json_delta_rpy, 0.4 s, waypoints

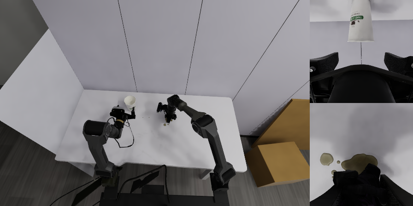R 410 -34 46, 8 7 -99, 98 -20 7, 38. L 403 260 156, 96 -10 -27, 11 99 0, 99. Camera -190 27 1077, 57 4 -82, 4 -100 -2

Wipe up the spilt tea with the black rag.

{"right": {"position": {"x": 3.9, "y": 13.8, "z": -22.5}, "rotation": {"roll": -0.6, "pitch": 0.5, "yaw": 0.1}, "grip": 0.33}, "left": {"position": {"x": -0.4, "y": -0.6, "z": 0.1}, "rotation": {"roll": -0.2, "pitch": 0.2, "yaw": 0.4}, "grip": 1.00}}
